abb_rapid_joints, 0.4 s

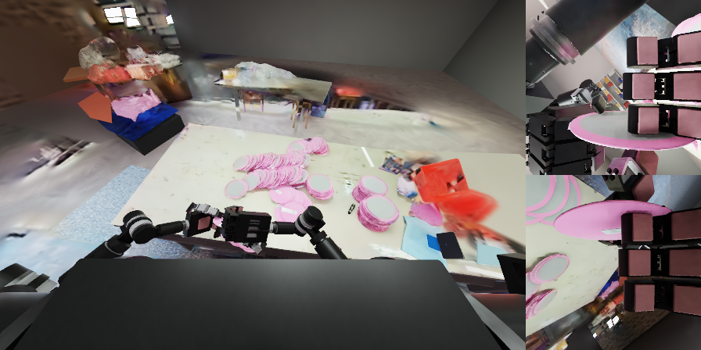R joints 118 -100 -119 -62 -60 -69 35, 356 139 299, -36 78 -51, 61 61 51, 3, tips -19 94 159, -32 92 123, -38 112 101, -34 133 78. L joints 61 51 132 97 -57 -49 81, 406 180 246, 63 -73 27, 24 51 83, 3, tips -17 -100 155, -31 -101 123, -40 -119 99, -37 -135 73. Torso joints 17. Base. Camera 108 -2 932, 65 0 -76, 0 -100 0
T_ROB_R: MoveAbsJ [117.6,-100.5,-118.9,-62.1,-60.4,-68.7,34.6], vmax, fine, tool0;
T_ROB_R: g_MoveTo 2.5;
T_ROB_R: Set_thumb [-18.6,93.8,159.0];
T_ROB_R: Set_index [-32.0,91.8,123.0];
T_ROB_R: Set_middle [-37.6,112.4,100.9];
T_ROB_R: Set_ring [-34.2,133.2,78.1];
T_ROB_L: MoveAbsJ [61.0,50.6,132.3,97.2,-56.9,-49.0,80.9], vmax, fine, tool0;
T_ROB_L: g_MoveTo 2.6;
T_ROB_L: Set_thumb [-16.9,-100.4,155.3];
T_ROB_L: Set_index [-30.9,-100.8,123.3];
T_ROB_L: Set_middle [-39.5,-118.6,99.3];
T_ROB_L: Set_ring [-37.1,-135.4,73.1];
Set_torso [16.9];
Set_base [0.0,0.0,0.0];

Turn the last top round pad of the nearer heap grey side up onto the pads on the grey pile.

T_ROB_R: MoveAbsJ [115.9,-100.6,-118.5,-59.9,-54.8,-66.7,33.7], vmax, fine, tool0;
T_ROB_R: g_MoveTo 1.7;
T_ROB_R: Set_thumb [-18.7,93.8,159.2];
T_ROB_R: Set_index [-31.8,91.5,122.7];
T_ROB_R: Set_middle [-37.6,112.1,100.5];
T_ROB_R: Set_ring [-34.2,132.8,77.8];
T_ROB_L: MoveAbsJ [55.6,51.3,132.5,97.0,-60.7,-61.2,80.7], vmax, fine, tool0;
T_ROB_L: g_MoveTo 1.7;
T_ROB_L: Set_thumb [-17.2,-100.4,155.1];
T_ROB_L: Set_index [-30.9,-101.1,123.5];
T_ROB_L: Set_middle [-39.5,-118.4,99.1];
Set_base [0.0,0.0,0.1];
